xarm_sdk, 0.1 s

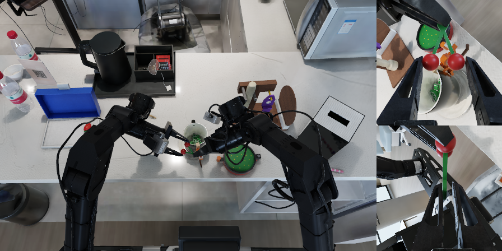R 313 4 166, -19 79 -58, 32 -51 -80, 12. L 341 50 160, -21 -88 -43, -69 44 -57, 43. Camera 2 28 918, 48 1 -88, 1 -100 0
right.set_servo_cartesian([312.7, 4.3, 166.1, -126.1, -9.1, 20.4])
right.set_gripper_position(97)
left.set_servo_cartesian([340.6, 50.0, 160.1, -126.9, -44.2, -165.7])
left.set_gripper_position(365)

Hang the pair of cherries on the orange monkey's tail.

right.set_servo_cartesian([312.5, 4.5, 166.0, -126.1, -9.2, 20.3])
right.set_gripper_position(11)
left.set_servo_cartesian([340.7, 50.0, 160.2, -126.8, -44.2, -165.7])
left.set_gripper_position(344)
